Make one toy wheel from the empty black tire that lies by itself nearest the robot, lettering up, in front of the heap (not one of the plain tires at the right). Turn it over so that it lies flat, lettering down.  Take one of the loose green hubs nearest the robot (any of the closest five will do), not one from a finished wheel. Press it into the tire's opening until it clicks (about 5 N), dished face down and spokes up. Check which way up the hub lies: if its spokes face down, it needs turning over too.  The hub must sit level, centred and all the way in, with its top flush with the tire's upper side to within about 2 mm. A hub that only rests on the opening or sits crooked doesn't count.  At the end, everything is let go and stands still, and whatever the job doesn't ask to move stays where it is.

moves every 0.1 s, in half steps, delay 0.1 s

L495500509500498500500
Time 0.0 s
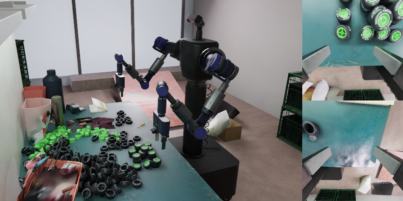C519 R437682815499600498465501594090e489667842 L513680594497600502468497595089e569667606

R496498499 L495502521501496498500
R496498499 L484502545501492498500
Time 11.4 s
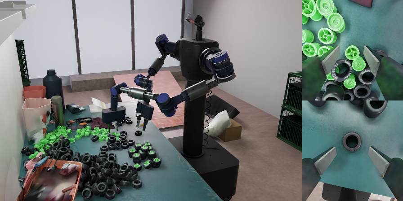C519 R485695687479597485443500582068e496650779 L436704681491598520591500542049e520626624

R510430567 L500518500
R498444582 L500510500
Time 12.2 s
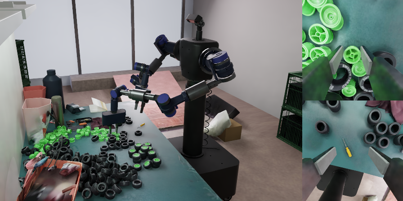C519 R478681722479597485443500582068e485658800 L436707681491598519591500541034e520627625

R470498572 L504464499
R475498559 L506450500
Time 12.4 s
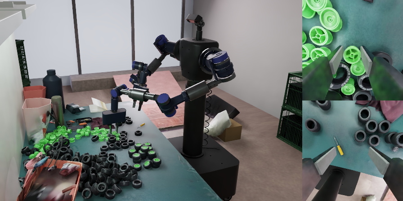C519 R474681731479597485443500582068e483660807 L437705681491598519591500541034e520626625

R485500535 L531446502
R491500520 L556444503
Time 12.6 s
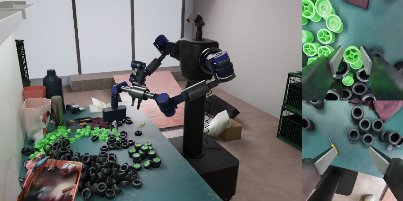C519 R471680737479597485444500583068e481661812 L438698682491598519591500541034e520626622

R497500508 L581460505
L601478504e544552454
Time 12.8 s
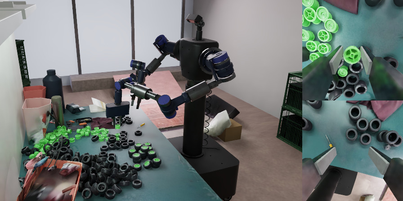C519 R471680738479597485443500582068e481661813 L445692682491598519591501541034e522627616

L611492503e552562461
L612500506
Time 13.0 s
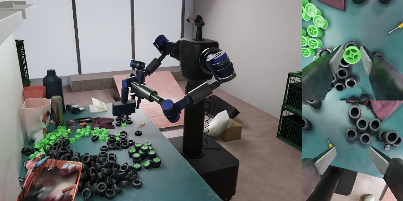C519 R471680738479597485443500582068e481661814 L457690683491598519591500541034e526633611

L596510504
L581512505
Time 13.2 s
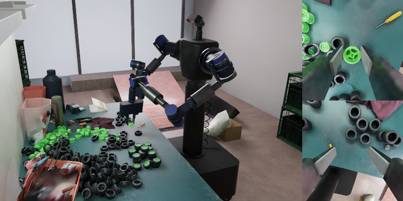C519 R471680738479597485443500582068e481661814 L468690684491598520591500541034e532638608

L553520500
L527522501
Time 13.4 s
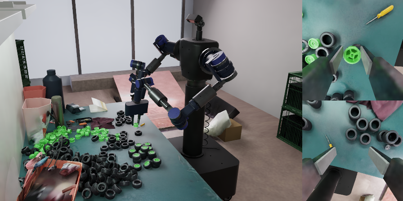C519 R471680738479597485443500582068e481661814 L476692684491598520591500541034e535642606

L513520500
L504520501
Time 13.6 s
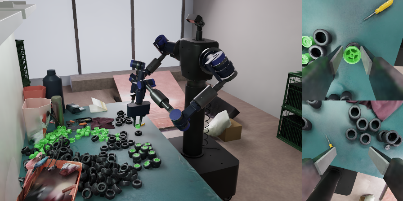C519 R471680738479597485443500582068e481661814 L478694684491598519591500541034e537643605

L500514500
L500506500
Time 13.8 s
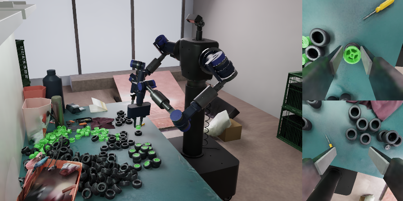C519 R471680738479597485443500582068e481661814 L478696684491598519591500541034e538644605

hold
hold
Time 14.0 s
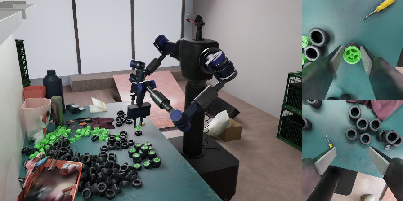C519 R471680738479597485443500582068e481661814 L478696684491598519591500541034e538644605

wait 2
L501506498
L501510498
L501516498
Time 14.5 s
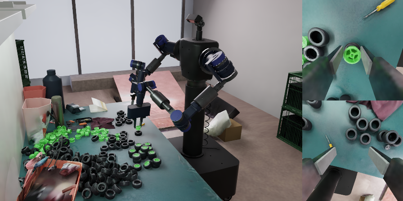C519 R471680738479597485443500582068e481661814 L478697684491598520591500541034e538644605

L501520498
L501520498
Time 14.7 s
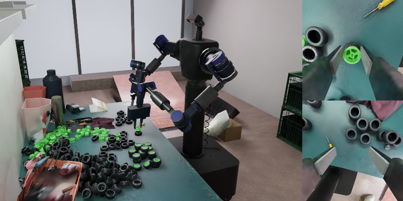C519 R471680738479597485443500582068e481661814 L478699684491598520591500541034e539645605

L500518500
L500514500
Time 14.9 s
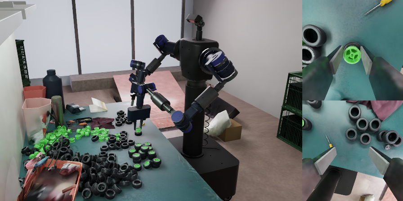C519 R471680738479597485443500582068e481661814 L478701684491598519591500541034e540646605

L501510498
L500506500
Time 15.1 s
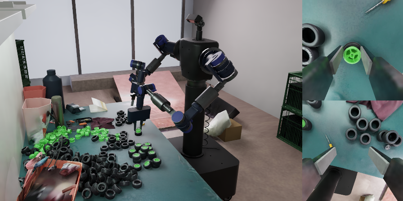C519 R471680738479597485443500582068e481661814 L478702684491598519591500541034e540646605

hold
L500500500500500500514
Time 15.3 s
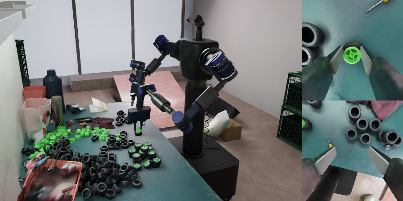C519 R471680738479597485443500582068e481661814 L478703684491598519591500541034e540646605

L500500500500500500506
L503494497
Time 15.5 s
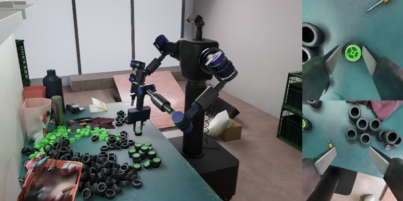C519 R471680738479597485443500582068e481661814 L478703684491598519591500541042e540646605

L505488493
L505486493
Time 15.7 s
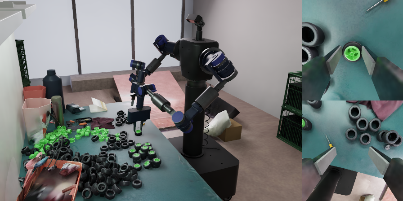C519 R471680738479597485443500582068e481661814 L478702683491598519591500541040e540646604

L505486493
L501490496500500500473
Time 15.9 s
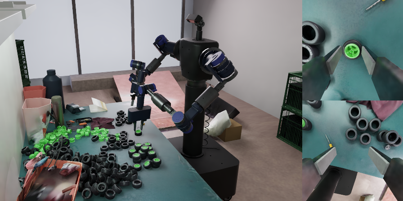C519 R471680738479597485443500582068e481661814 L479701683491598519591500541040e540646604

L500496500500500500474
L500502500500500500490
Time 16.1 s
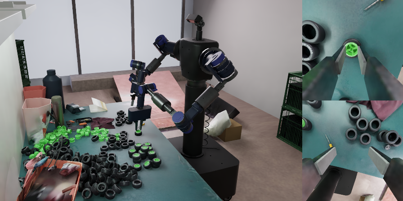C519 R471680738479597485443500582068e481661814 L479701682491598519591500541016e541646603

L500504500
L500510500
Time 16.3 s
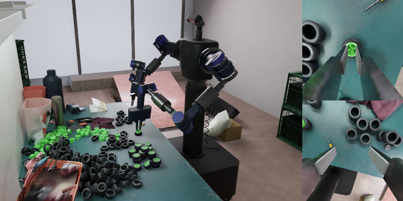C519 R471680738479597485443500582068e481661814 L479701682491598519591500541015e541646603

L500514500
L500512500
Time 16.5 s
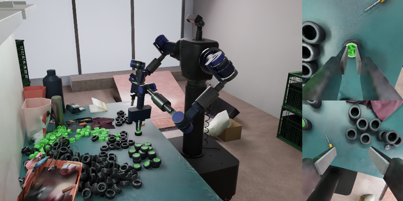C519 R471680738479597485443500582068e481661814 L479701682491598519591500541014e541646603

L501514498
L500512500
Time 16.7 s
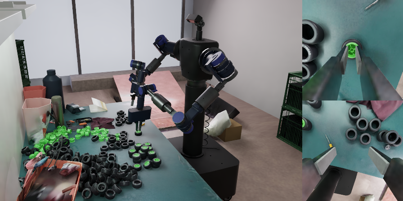C519 R471680738479597485443500582068e481661814 L479702683491598520591500541014e541646603

L500508500
hold
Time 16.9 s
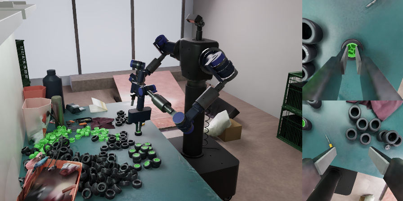C519 R471680738479597485443500582068e481661814 L479704682491598519591500541014e541647603

hold
hold
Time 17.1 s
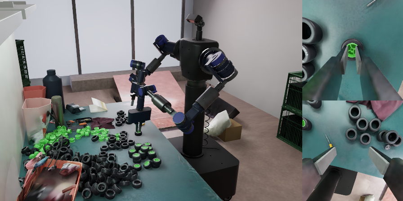C519 R471680738479597485443500582068e481661814 L479704682491598519591500541014e541647603

hold
L500490500
L500478500
L500458500500500500540
L500442500500500500540
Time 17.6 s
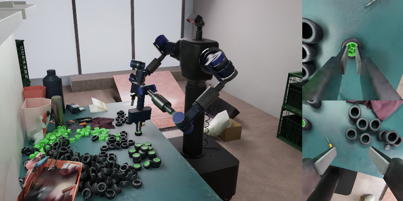C519 R471680738479597485443500582068e481661814 L480701682491598519591500541023e541646603

L498438499500500500534
L497436501500498500513
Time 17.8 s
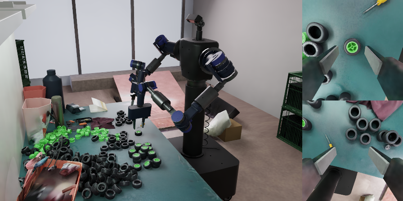C519 R471680738479597485443500582068e481661814 L480695682491598519591500541058e539644603

L497454501
L500468500
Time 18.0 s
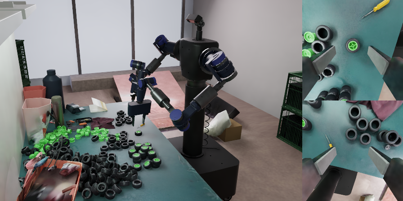C519 R471680738479597485443500582068e481661814 L479689681491598519591500542066e537642603

L500484500
hold
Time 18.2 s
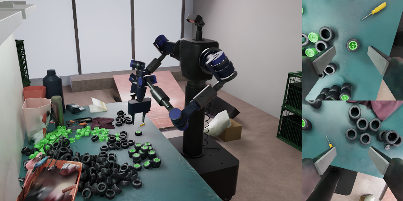C519 R471680738479597485443500582068e481661814 L479686681491598519591500542066e536641603

hold
hold
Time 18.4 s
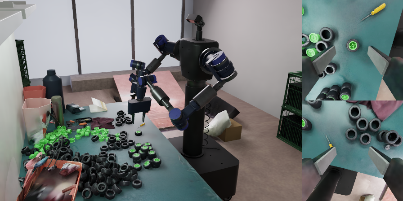C519 R471680738479597485443500582068e481661814 L479686682491598519591500542066e536641603

hold
hold
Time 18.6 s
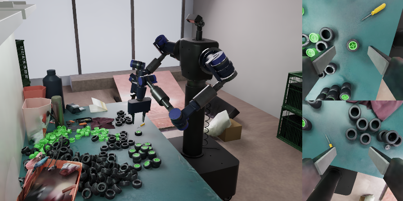C519 R471680738479597485443500582068e481661814 L479686681491598519591500542066e536641603

hold
hold
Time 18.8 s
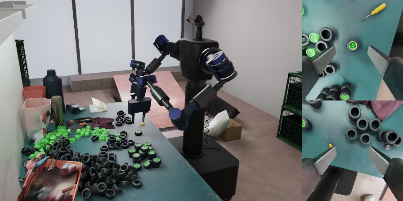C519 R471680738479597485443500582068e481661814 L479686682491598519591500542066e536641603

hold
hold
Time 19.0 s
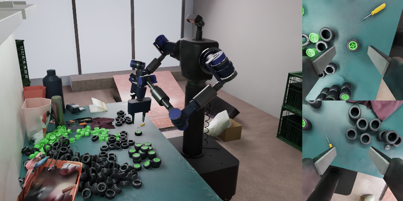C519 R471680738479597485443500582068e481661814 L479686682491598519591500542066e536641603

hold
hold
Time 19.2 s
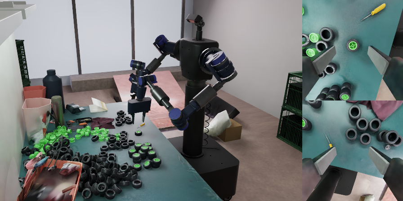C519 R471680738479597485443500582068e481661814 L479686682491598519591500542066e536641603

hold
hold
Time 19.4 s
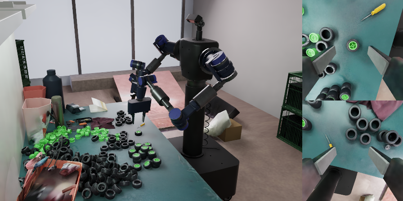C519 R471680738479597485443500582068e481661814 L479686682491598519591500542066e536641603

done
